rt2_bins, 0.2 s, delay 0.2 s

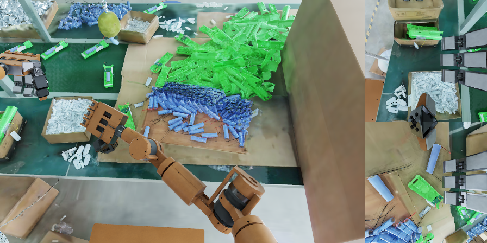R 550 114 45, 17 -30 -94, -98 -16 -13, 50, tips -133 -52 132, -150 -108 131, -128 -137 129, -104 -162 116. L 612 371 219, -56 0 -83, 44 84 -31, 48, tips -136 59 129, -144 116 128, -118 141 128, -92 165 116. Camera 65 -226 884, 56 5 -83, 5 -100 -3

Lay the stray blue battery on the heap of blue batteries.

0 128 127 127 128 128 128 145 128 128 128 128 128 128 128 128 128 128 128 128 128 128 128 128 128 128 155 128 128 128 128 128 128 128 128 128 128 128 128
